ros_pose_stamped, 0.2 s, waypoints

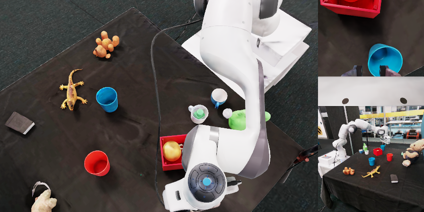R 599 336 118, -9 4 -100, -86 50 10, 31. Camera 739 318 851, -30 -33 -89, -74 67 0
pose: {position: {x: 0.5989, y: 0.3364, z: 0.1177}, orientation: {x: 0.499, y: -0.865, z: -0.041, w: 0.026}}
gripper: {position: 0.0314}

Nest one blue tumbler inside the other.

pose: {position: {x: 0.5998, y: 0.3356, z: 0.1161}, orientation: {x: 0.500, y: -0.865, z: -0.042, w: 0.025}}
gripper: {position: 0.0303}
